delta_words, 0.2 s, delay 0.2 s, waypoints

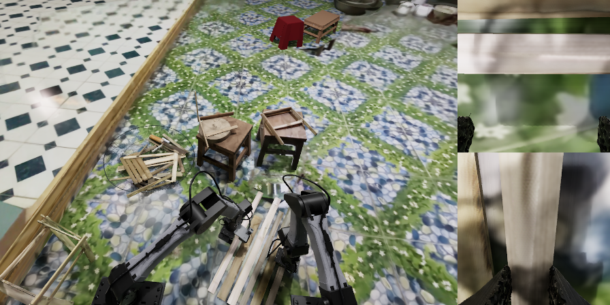R 291 1110 264, 1 100 0, 88 -1 -48, 28. L 45 1089 403, -1 100 0, -47 0 -88, 89. Camera 843, 3 76 65, 100 -3 0

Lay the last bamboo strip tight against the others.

R left 5 down 9 near 1 tipaway 1 tipleft 1 close 13 L away 1 tipaway 0 open 1
